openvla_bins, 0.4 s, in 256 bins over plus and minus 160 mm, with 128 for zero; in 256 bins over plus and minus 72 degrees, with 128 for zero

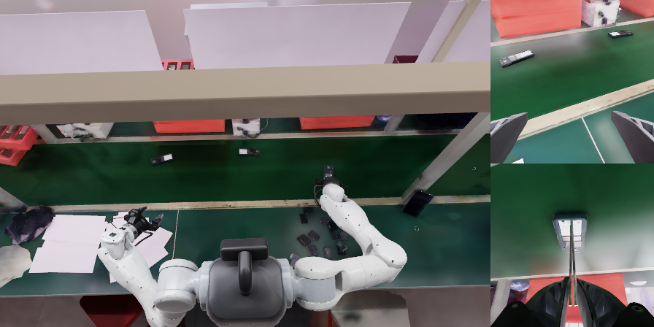R 417 67 1431, 24 -29 93, -96 -22 18, 6. L -403 214 1281, 31 -35 88, 93 28 -22, 80. Camera 1354, -2 -55 -84

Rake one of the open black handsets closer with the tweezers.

115 140 87 135 105 153 0 128 128 128 128 128 128 255
